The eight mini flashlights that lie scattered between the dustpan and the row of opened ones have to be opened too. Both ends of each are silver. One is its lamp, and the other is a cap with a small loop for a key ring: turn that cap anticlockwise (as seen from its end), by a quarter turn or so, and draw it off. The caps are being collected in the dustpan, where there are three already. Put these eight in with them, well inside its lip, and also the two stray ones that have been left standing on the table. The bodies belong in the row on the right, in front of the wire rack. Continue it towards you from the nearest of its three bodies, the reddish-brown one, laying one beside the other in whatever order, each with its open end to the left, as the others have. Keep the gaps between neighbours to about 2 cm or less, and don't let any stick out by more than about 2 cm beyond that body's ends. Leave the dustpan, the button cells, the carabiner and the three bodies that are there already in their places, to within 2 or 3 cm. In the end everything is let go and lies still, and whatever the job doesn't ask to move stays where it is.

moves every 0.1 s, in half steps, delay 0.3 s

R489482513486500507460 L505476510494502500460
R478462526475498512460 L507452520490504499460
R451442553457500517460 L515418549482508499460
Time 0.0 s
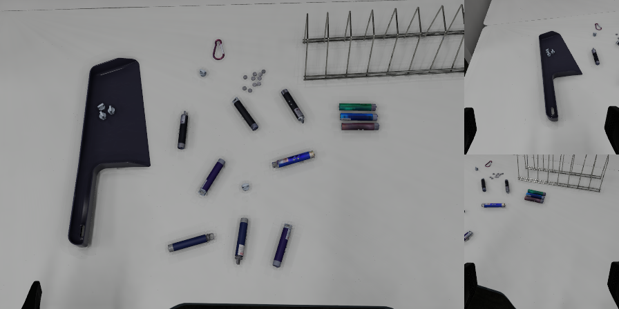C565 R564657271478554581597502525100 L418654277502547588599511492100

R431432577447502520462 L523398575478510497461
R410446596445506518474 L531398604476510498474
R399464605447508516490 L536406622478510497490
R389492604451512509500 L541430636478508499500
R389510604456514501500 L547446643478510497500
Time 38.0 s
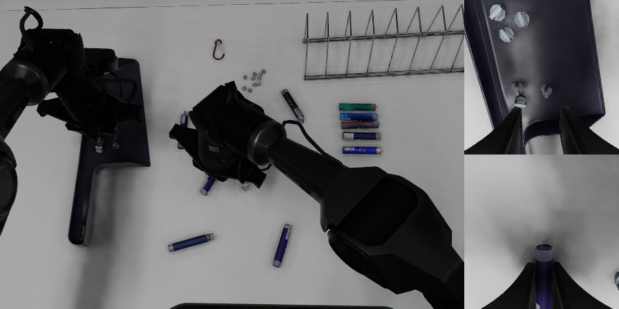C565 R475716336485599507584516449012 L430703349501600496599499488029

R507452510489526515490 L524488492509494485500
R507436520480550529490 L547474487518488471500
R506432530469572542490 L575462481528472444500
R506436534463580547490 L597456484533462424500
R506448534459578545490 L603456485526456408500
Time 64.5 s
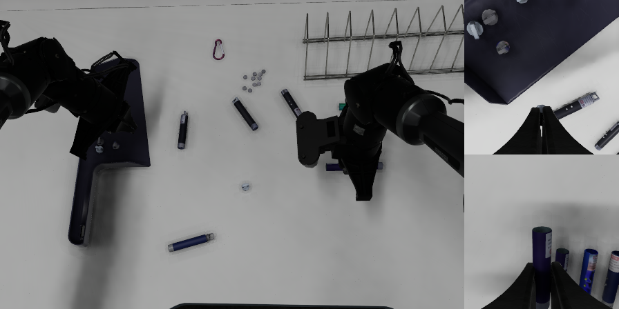C565 R533707331500600498503502600012 L438700352521598506560483578002

R520538503 L465534510497522518498
R518542503 L478530505499510510498
R518542501 L486526505502504506498
R518542501 L488526507
R516534501 L488522507504502504498
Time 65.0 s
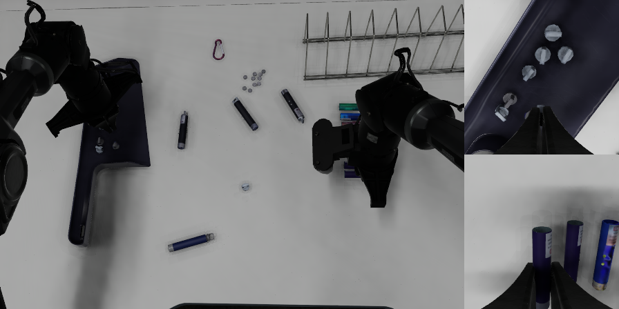C565 R536712330503600497506503600012 L430708355503600496582500557002

R518526501 L488518505
R518518501500502496514 L488514505
R518514499500502496507 L488510505
R518500499498502496505 L488506505504502504514
R518486499 L488504505504502504511
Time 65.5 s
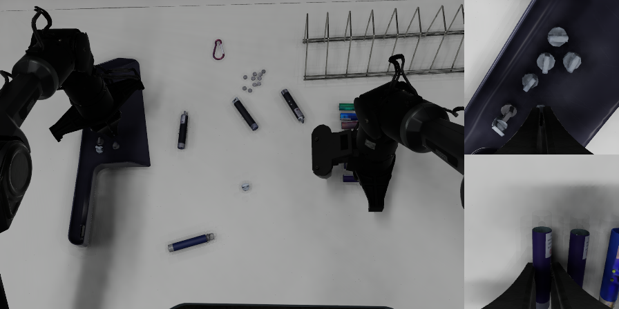C565 R536715330503600497506502600014 L430712355503600495583500557002

R511468507500506496500 L488492505504500504507
R501452518504512498500 L488482505
R475446548512536499508 L488466505
R455448571516558503508 L488452507
R438458586520576507500 L488446507504502504517
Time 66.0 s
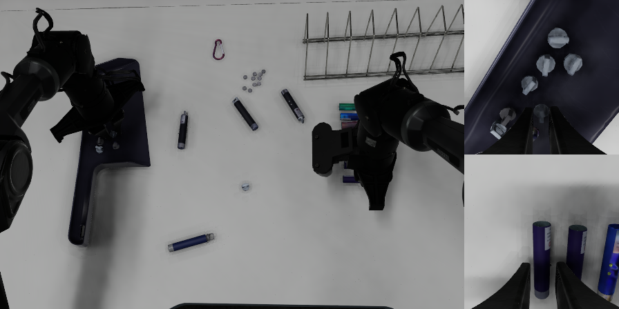C565 R536713330504600497507503600019 L430713355503600496583500556013

R436474586521586509500 L488446507504502504517
R438488586519590511500 L488462507504500504509
R440494586517590515500 L488476507504500504500
R440500590515586517500 L488484507504500504500
R440504590515580519500 L488486507504500504500
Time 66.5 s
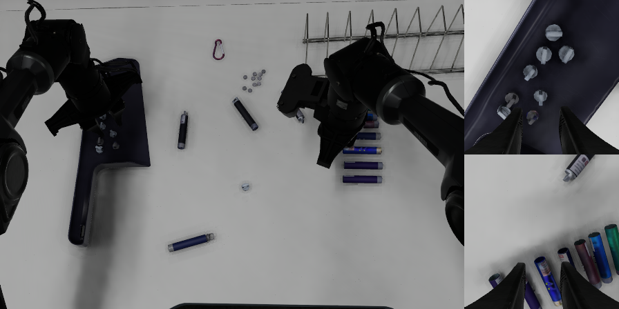C565 R522702348499599512554490583027 L430706355503600495583500556029

R459514573511560513500 L488488507504500504500
R475522554507542508500 L488488507504500504500
R496522530502522502500 L488488507506500504500
R509516515500512498500 L488488507506500504500
R515512509500506496500 L488488507504500504500
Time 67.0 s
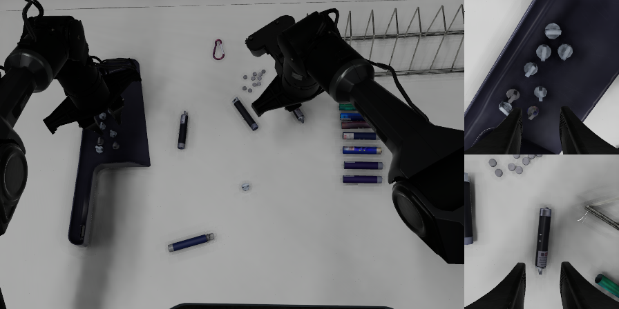C565 R508702364495597523588494546027 L430705355503600495583500556029

R514508507 L488490507504500504500
R514508507 L488490507504500504500
R514508507 L488490507504500504500
R514508507 L488490507504500504500
R514510507 L488490507504500504500
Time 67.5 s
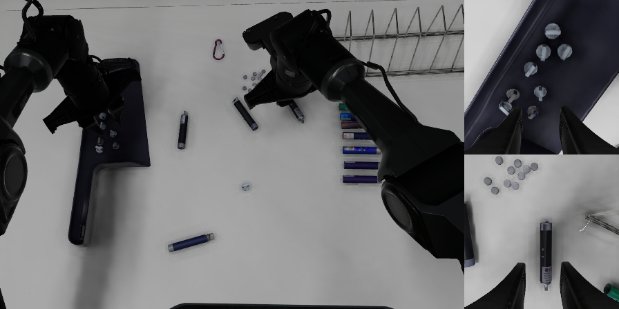C565 R507703365495597523590494543027 L430705355503600495583500556029

R514510507 L488492505
R514510507 L492492505
R514510507 L494494504
R514510507 L496498502
R514508507 L496498502
R514508507 L496498502
R512508505 L496498502
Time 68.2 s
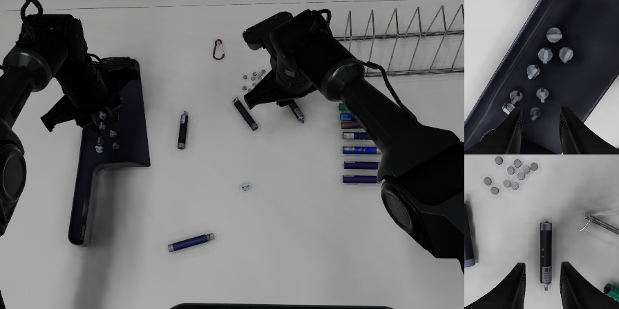C565 R507703365495597523590494543027 L429704356501600496583501555029

R512506505 L496498502
R512506505
R510506505
R512506505
R512506505
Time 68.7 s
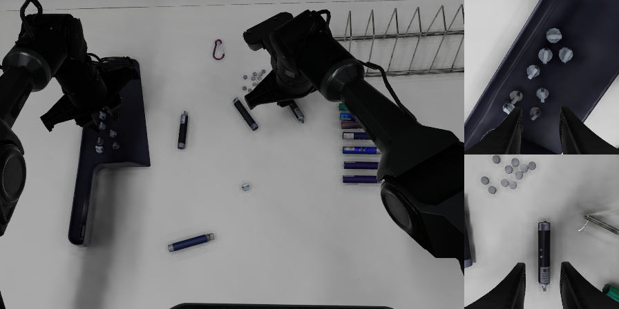C565 R507703365496597523590494543027 L429704356501600497583501555029

R510506505
R510506505
R510506505
R512506505
R512504505
R508504503
R508504503
R507530512
R507554518502500496500
R506570524
R504570526
R504554524
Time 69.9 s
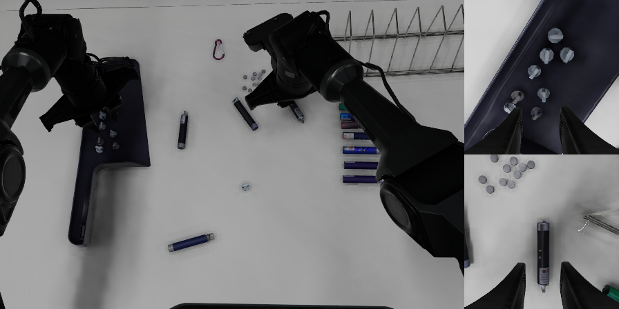C565 R508707365497597522590493543027 L429704356501600496583501555029

R506538524
R507518520504502502473
R509516513504502500473
R513514509502502498488
R512514507500502498489
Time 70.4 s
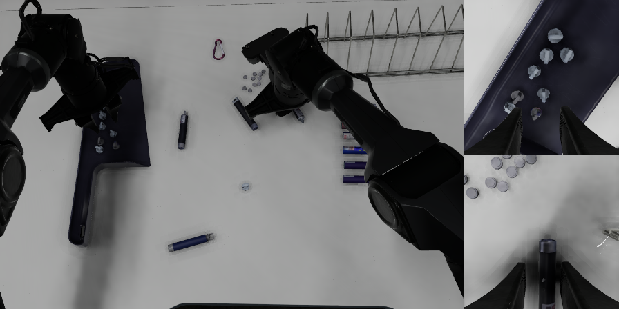C565 R507716368497597523590492543013 L429704356501600497583501555029

R506490500500504500489
R502468494500504502489
R488458475493530518490
R475448462488554537490
R465454452481576551490 L518490493504516496500
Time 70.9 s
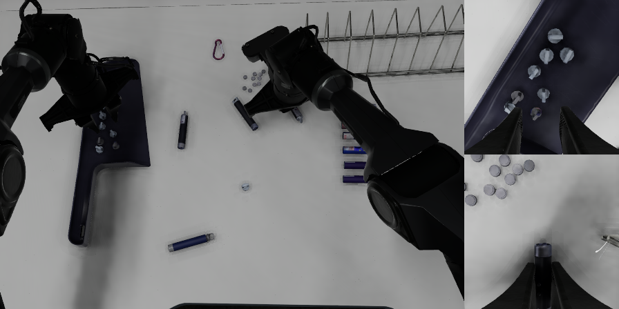C565 R507715368498597523590492542012 L429704356501600497583501555029

R459464453478584556490 L535480484507534491500
R459474457472586556490 L556470474513562485500
R463478460467586554490 L576462469517582479500
R468480464461586551490 L586462466523596476500
R468482466457586549490 L588462468524600474500
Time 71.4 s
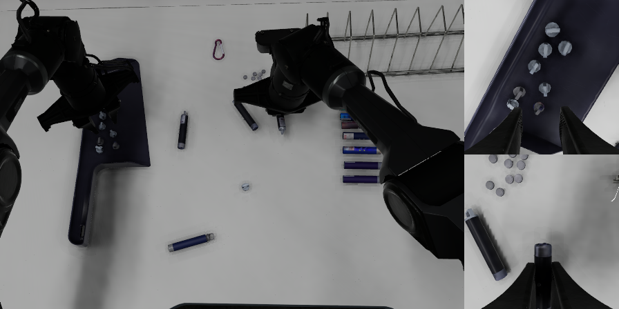C565 R500708358480597516598521496012 L431701353503600499590497543029

R468482464451584545490 L584466470528600474500
R467482462447584542490 L582466471530600476500
R465482460442580538490 L582468471534600476500
R465484458438578536490 L584468470536600476500
R463484456434574532490 L588470470540598475500
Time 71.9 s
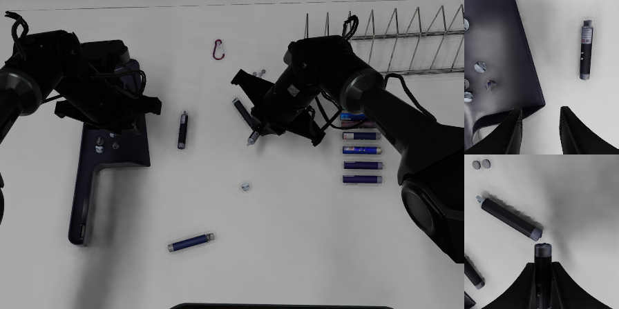C565 R492705349458590505567536435012 L445694346523597507595480474029

R463486452432568529490 L590470468542596475500
R469486458443552522490 L594474468542594475500
R475488462453538515490 L598480468542592475500
R486490477473522510490 L590494474533572480500
R493492486486510505490 L579506479525554484500
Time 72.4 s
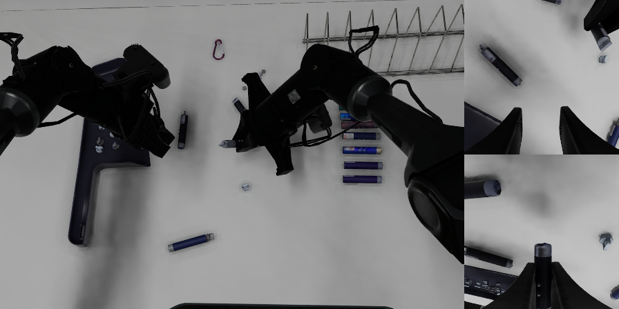C565 R484703340441580495520509403012 L460689340544589509551483416029

R500494494494504502490 L557516488511528489500
R502494496 L542526493504514494500
R502494496 L526520496498504496500
R502494496 L518514497
R502494496 L512508497
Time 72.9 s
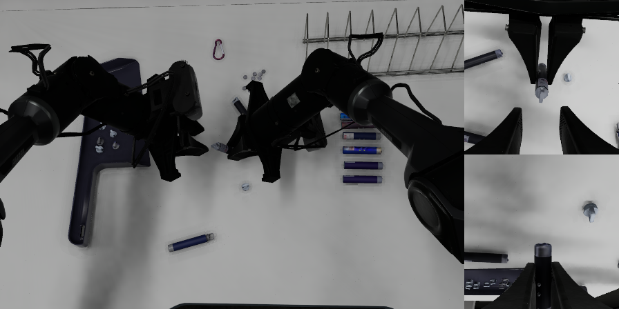C565 R482703338438578492512499401012 L473689337555584506516497401029

R502494496 L512506495496500496500
R502496496 L512506495
L512506495
L512506495
L512506495
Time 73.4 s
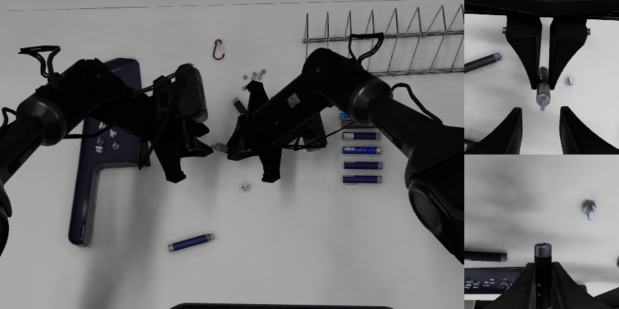C565 R482702338437577492512499401012 L473690337554584506516497401029

L512506495496500496500
L510504495
L506502498
L504502498
L504502498
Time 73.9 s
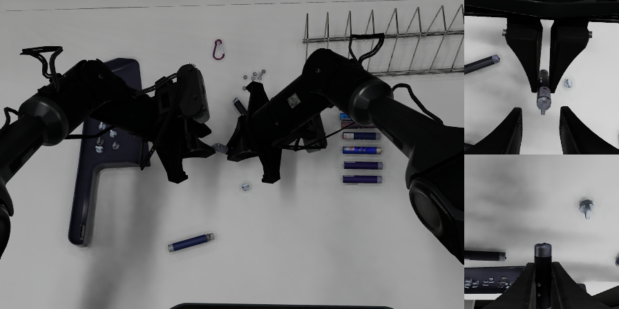C565 R482702337437577491511498401012 L474690337555583506516496401029

L504502498
L504502498
L504502498
L504502498
hold
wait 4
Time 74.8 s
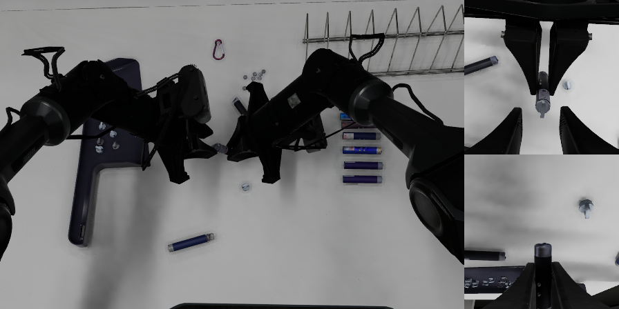C565 R482702337437577491511498401012 L475691337556583505516495401029

L506506500500502500500
L514510499500506502500
L512508499500504502479
L508502501502502500479
L500498506504500500490
L500498504
L500498504
L498498504
L498498504
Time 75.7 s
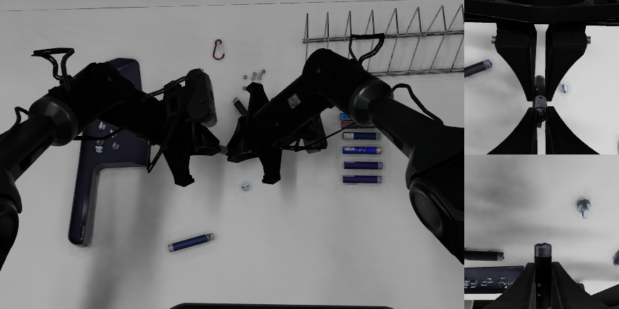C565 R482702337437577491512498401012 L476692336556583503513495401007

L498498504
L498498504
L498498504
L498498504
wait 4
L502502500
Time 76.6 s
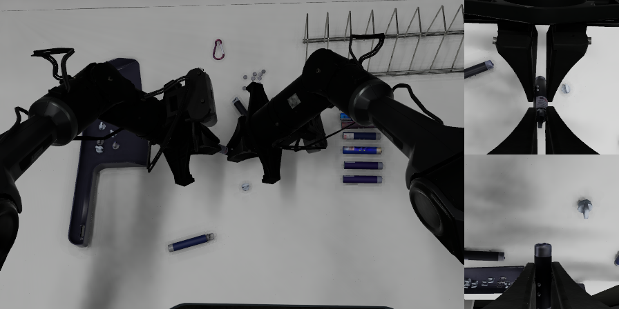C565 R482702337437577491512498401012 L476692336556583504514496401007

L504504502
L506508500
L508510499
L508510497
L508512497
L506512496496502500493
L506512496496502500493
L504510496
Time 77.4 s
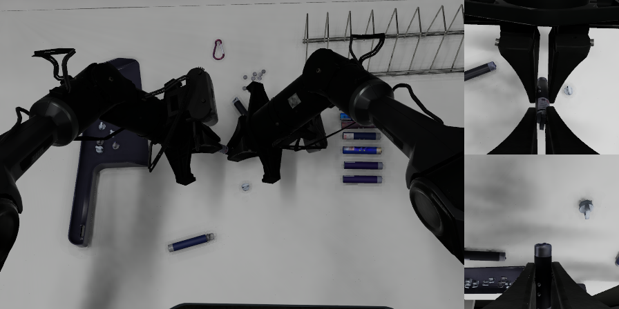C565 R482702337437577492511498401012 L477692337556583506514497401007

L504510496
L504510496
L502508496480476499498
L500504496466456496498
L498502496441422494498
L496500498425396493498
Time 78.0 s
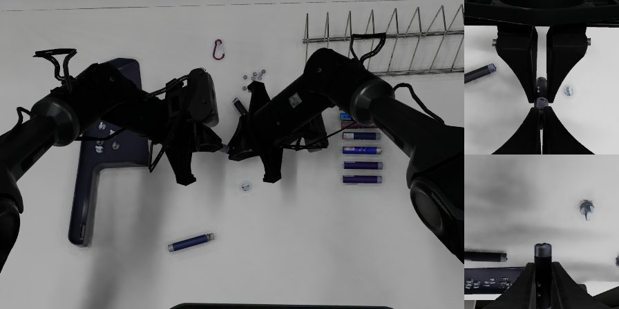C565 R483702338437577492511498401012 L477693337556583505514497401003

L496500498413378490498
R498498504 L496500500411374490498
R498498504 L496498500413374490498
L496496498413376490498
R498498504 L494492498425392491498
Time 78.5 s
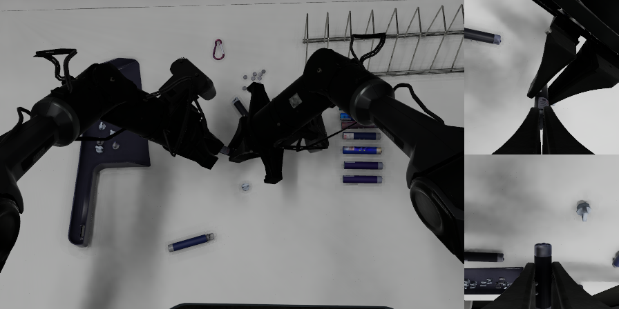C565 R483702337437577491513498401012 L477692336556583504566458438003

L492490499437410492498
R502502504 L486482497462444497498
R504506504 L482472495482474497498
R532506496502504494490 L462468502498490502498
R559510488503504486490 L445468512505496508498
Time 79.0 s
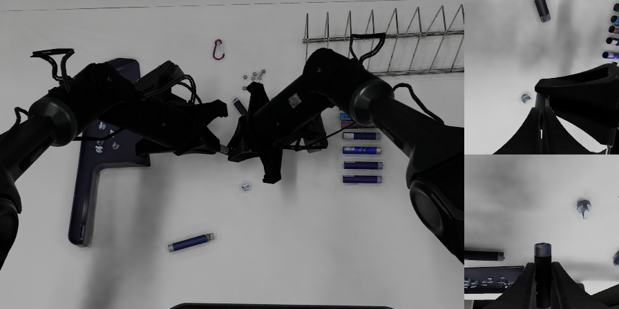C565 R482702337437577491512498401012 L477692337557582505580444520002

R609516477506506468490 L408490536516502525498
R644516470511504451490 L378512558523508541498
R662516467512506439490 L366528571526522554498
R670516465510506433490 L363540579522532565498
R672520463504508432490 L363552577512538567498
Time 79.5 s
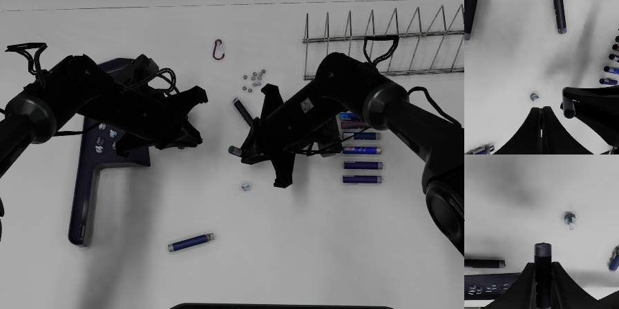C565 R494701334446584496506499400012 L465689341549587509584450521002

R674522463500510432490 L363558575506542566498
R656524464496510442490 L380556562498534554498
R638526465493510452490 L397550553495528542498
R600532471492506468490 L428542535496518528498
R573536477493504478490 L449538521497512518498
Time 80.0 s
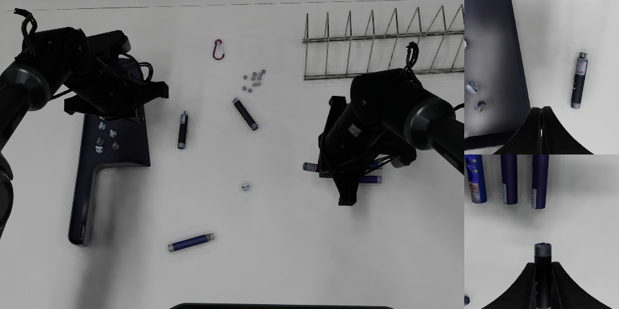C565 R525703328485599503497502400012 L440700356514598510599487496002

R545540483495498486490 L471532512499506510498
R527544490497496492490 L482528507500504506498
R518548495498494494514 L489524509502504506498
R516552493496494494500 L489522509504504504498
R517550491496494494496 L488522505
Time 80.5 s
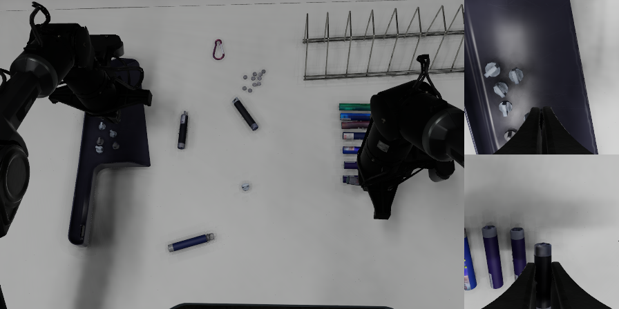C565 R537707324497600500491500400012 L432708359504600505599497489002

R517546491496494494487 L490520505
R517538489496494494494 L490514505
R517528489496494494500 L490510503
R517524489496494494507 L490504503500502504514
R517522487494492494507 L490502503500502504511
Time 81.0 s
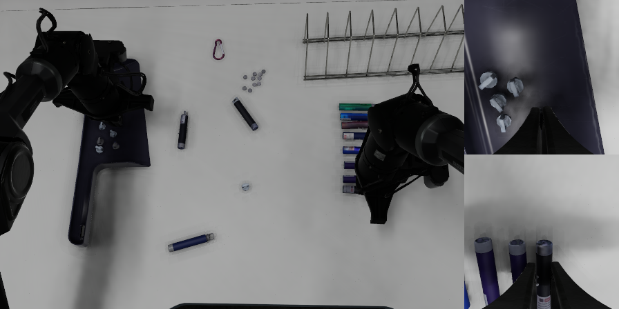C565 R537714325497600501491501400011 L432712360504600506599497488002

R517508487493492492500 L490490503500502504507
R517490489496492494500 L490478503
R506472496498482494500 L490464505
R494456504500470494500 L490450505
R471454522502440494509 L490446507504502504517
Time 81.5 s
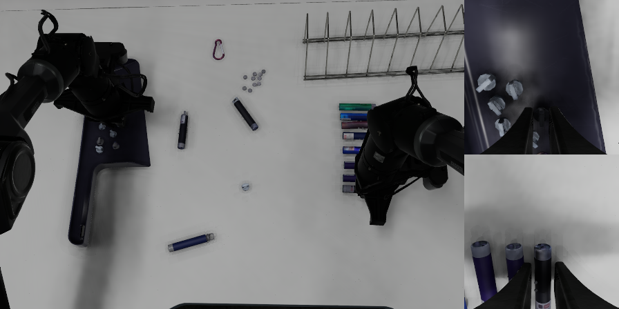C565 R537715325497600501490501400018 L432713360504600506599497488013

R450460533506416496509 L490446507504502504517
R440470540508398493505 L490462505502502504509
R440484538507392491500 L490474505
R444494536507390489500 L488484503
R446498536509390487500 L488486505
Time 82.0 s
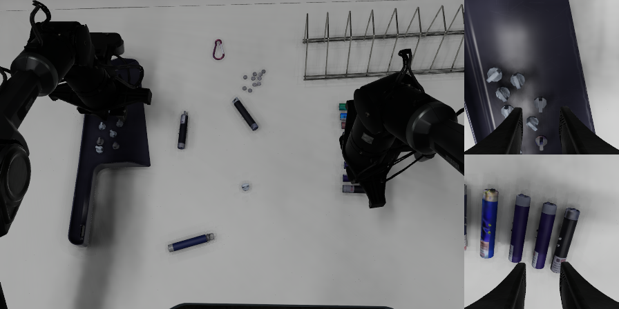C565 R528705332495600506524507403026 L432706361504600506599497488029

R446500538511390485500 L488486505
R446500540513390485500 L490486505
R446500540515390485500 L490486505
R445502542515390483500 L488486505
R443504544517390481500 L488486505
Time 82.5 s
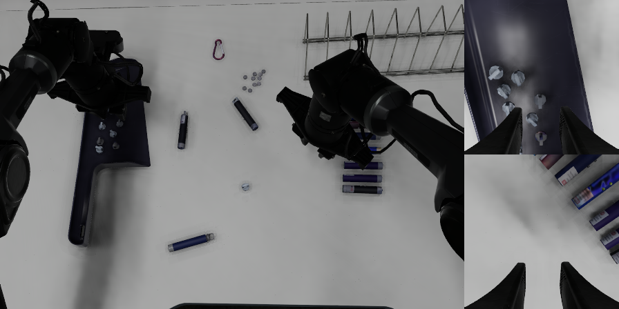C565 R513702342491599511581514443026 L432706360504600505599497488029

R439504546519390481500 L488486505
R437508548519396479500 L488486505
R433510552519400479500 L488486505
R449520543515420481500 L492488505
R464528532511438481500 L494492504
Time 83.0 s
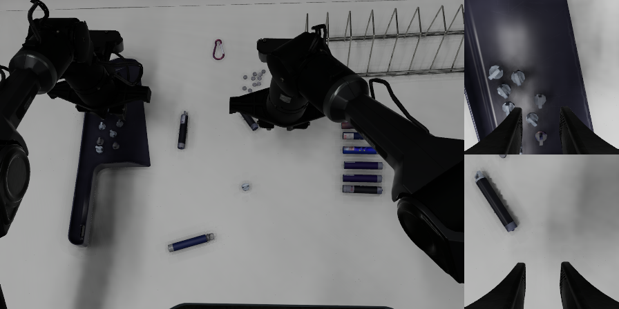C565 R498700352487598517599511511026 L432705360503600505599497488029

R489526517505462486500 L498496502
R502520506501478488500
R510514501501488490500
R512510499501490492500
R512512499501492492500
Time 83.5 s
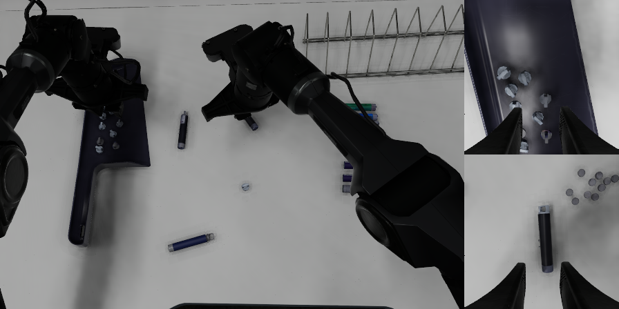C565 R489702358485597519588504546026 L431704361502600506599499487029

R512512501501492492500
R508506503502492494500
R508506503502492494500
R508506503502492494500
R510508501501492492500
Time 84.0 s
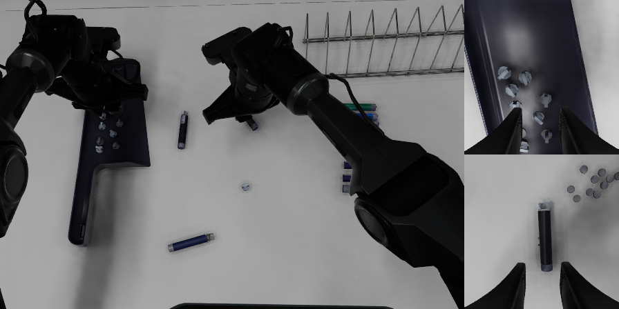C565 R489703358486597518588504547026 L431704361502600506599499487029

R510508501501492492500
R510510501501492492500
R510510501501492492500
R510510501501492492500
R510510501501492492500
R510510501501492492500
R510510499500494494500
R506508498
R504506498
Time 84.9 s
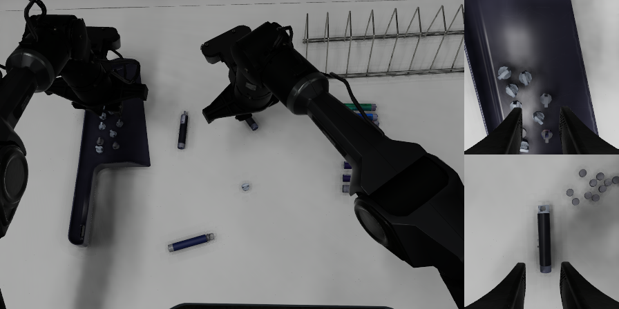C565 R489703359487597519587502549026 L431704361502600507599499487029

R504504498
R504504498
R504502500
R504502500
R504502500
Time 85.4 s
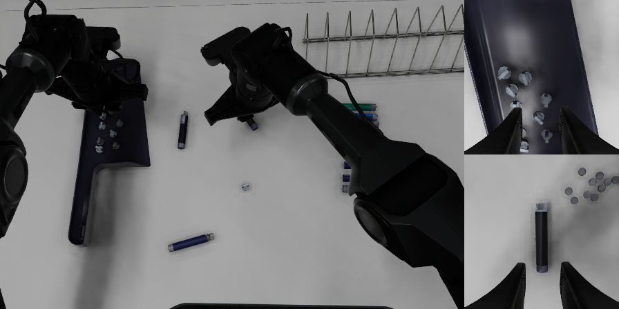C565 R490703358488597519587501550026 L431704361502600507599499487029

R504502500
R500528504
R497554510
R493572514
R491574517502498500500
R491556517
R493538516
R495516514504500502474
R499514508502500500474
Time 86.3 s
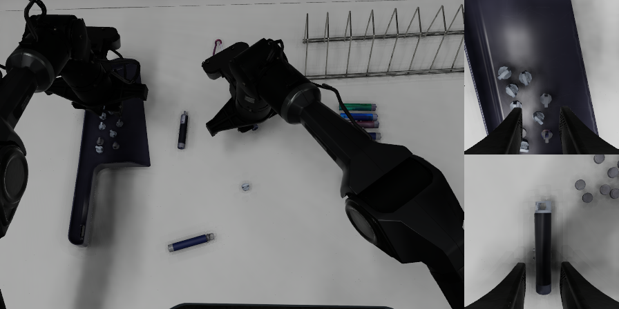C565 R489716359489598517586501551026 L431704361502600507599499487029

R500514504500500500487
R502514500498500500489
R502490498498498500489
R502468496498494502489
R499460492497466514490
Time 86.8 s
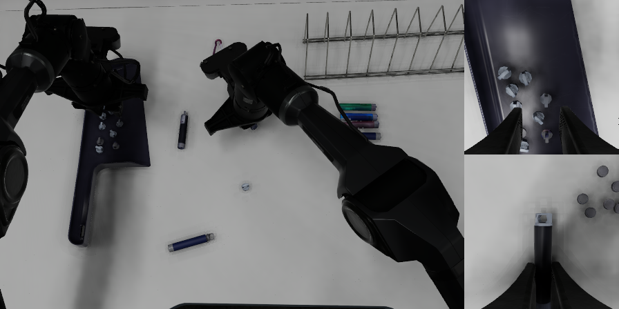C565 R488716361488597519586501551012 L431704361502600507599499487029

R495454490498436528490
R491456491503416542490 L524492492505506490500
R491462493509410549490 L547484485511512477500
R489468487518412555490 L588474474519522451500
R485470483522412559490 L620470470523528428500
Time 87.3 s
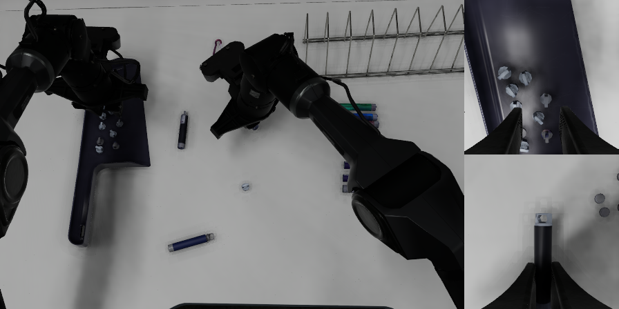C565 R488712358477597512572509569012 L431704361502600507599499487029

R483474481530418560490 L636468469526532414500
R484476477534424562490 L640466471526532408500
R488486477527442550490 L637474475520530410500
R490490477521458541490 L633480479517530417500
R493494484510478523490 L609498485508524439500
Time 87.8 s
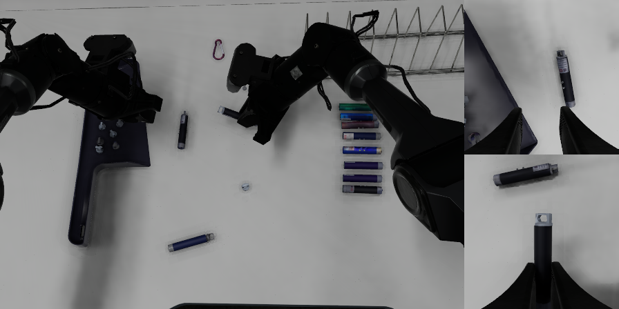C565 R486707355437577495508513599012 L452697353549586514584458466029

R495498488503490514490 L587512486501518458500
R498498494498498506490 L561520490499512478500
R500498496496500504490 L548520495497508488500
R502498496 L530512498498504494500
R502498496 L518508499498502494500
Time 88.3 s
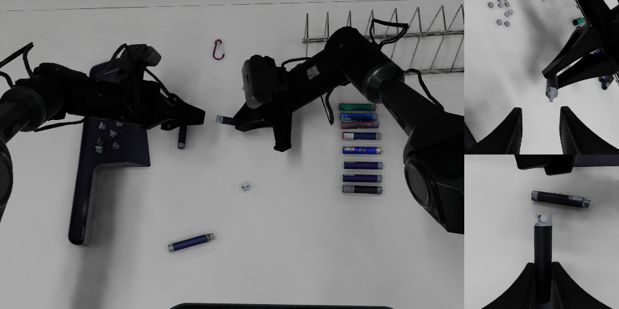C565 R484706353427567489487502599012 L471696351579560510557434451029

L512504497
R502498496494502504490 L510504497
R502498496494502504490 L510504497
L510504497
L508504497
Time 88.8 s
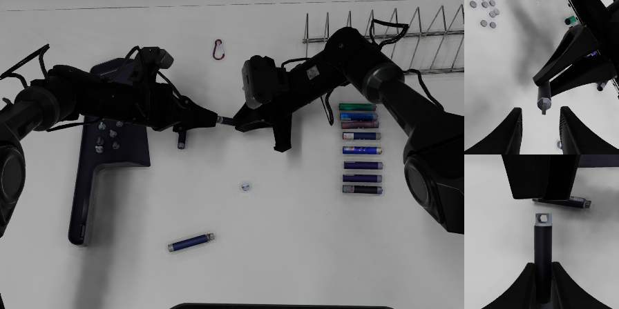C565 R484706353426567489487502599012 L474697352580559509555433450029

L508506495
L510506495
L508506495
L508506495
L508506495
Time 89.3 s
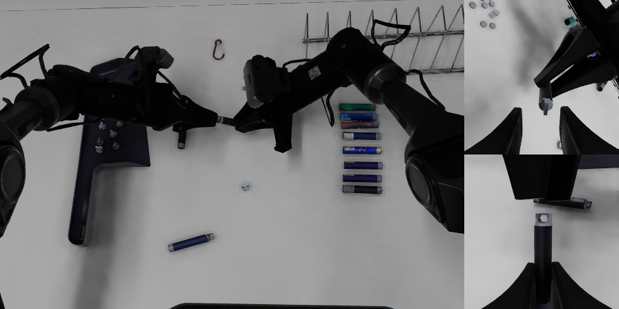C565 R484706352426566489488504599012 L474697352580559509555433449029

L508506495
L508506495
L508504495
L506504496
L504502498
L502502498
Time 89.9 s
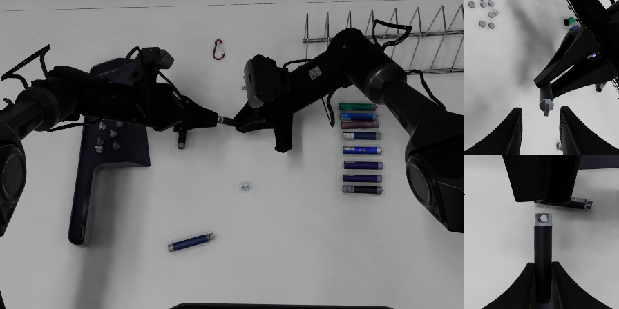C565 R484706352425566488488504599012 L474698352581558509554432450029

L502502498
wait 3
L512502499498500506500
L520504501497502510500
L516504501497502510479
L504504504499500508479
L496506504500498506490
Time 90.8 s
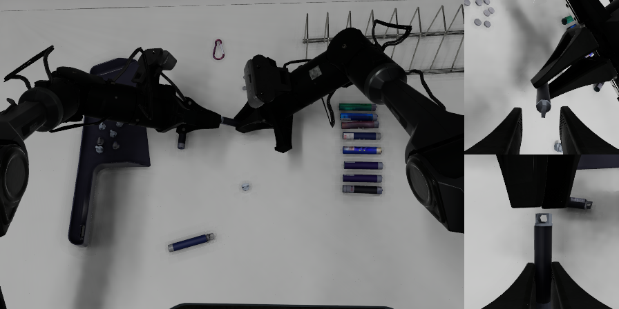C565 R484706352425566488488504599012 L477698351581558507554432450029

L498502502
hold
L498502502
L498502502
hold
L496500502
L496500502
